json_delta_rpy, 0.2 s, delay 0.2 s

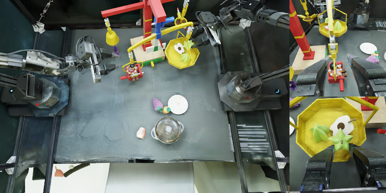R 201 -228 151, -20 68 -70, 96 27 -1, 26. L 82 101 219, 24 -94 -25, -97 -25 0, 32. Camera -257 -3 828, 29 0 -96, -2 -100 0

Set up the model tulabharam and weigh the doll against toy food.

{"right": {"position": {"x": 0.1, "y": 0.1, "z": 0.7}, "grip": 0.61}, "left": {"grip": 0.50}}
